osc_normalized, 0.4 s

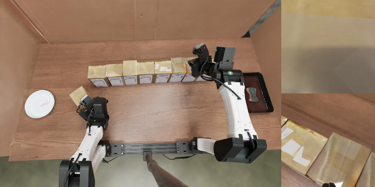R 404 -207 273, 65 39 -65, 50 -87 -3, 0. L 252 351 89, 54 65 -54, 73 -68 -9, 93. Camera 34 43 908, 32 0 -95, -3 -100 -1

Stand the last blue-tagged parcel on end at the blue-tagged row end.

[0.000, 0.000, 0.000, 0.000, 0.000, 0.000, 1.00, 0.026, 0.022, 0.066, -0.292, 0.292, -0.010, -0.99]
